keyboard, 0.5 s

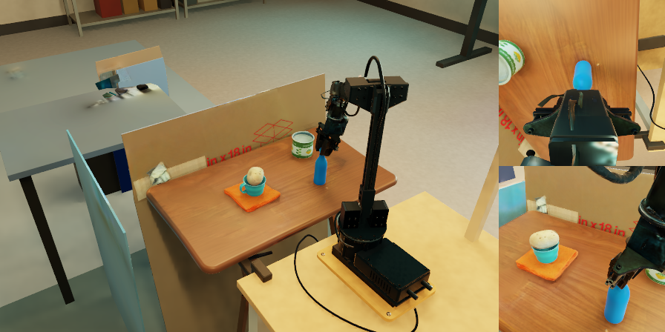R 189 629 968, -19 98 -6, 37 2 -93, 16. Camera 735, 0 58 82, 100 0 0

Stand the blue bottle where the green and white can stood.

> a45 r20 w1 x16
